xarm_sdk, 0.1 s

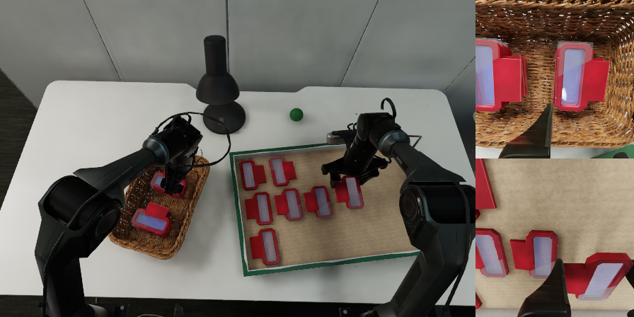R 353 -300 92, -16 -1 -99, 12 -99 -1, 70. L 359 156 104, 5 20 -98, 97 -25 0, 89. Camera 0 0 889, 46 0 -89, 2 -100 1
right.set_servo_cartesian([353.2, -300.2, 91.9, -179.6, 9.3, 7.2])
right.set_gripper_position(587)
left.set_servo_cartesian([359.0, 155.6, 103.8, 179.9, -11.7, 75.4])
left.set_gripper_position(743)

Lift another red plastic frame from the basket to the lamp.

right.set_servo_cartesian([353.2, -300.3, 91.7, -179.6, 9.3, 7.2])
right.set_gripper_position(498)
left.set_servo_cartesian([355.5, 156.3, 101.6, 180.9, -11.5, 75.1])
left.set_gripper_position(754)
